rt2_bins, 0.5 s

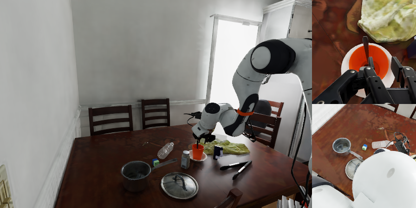R 513 -379 140, 28 -54 -80, -93 -36 -8, 33. Camera 182 574 601, 59 -78 -22, -79 -61 3

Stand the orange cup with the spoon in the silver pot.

0 123 125 132 174 141 128 158
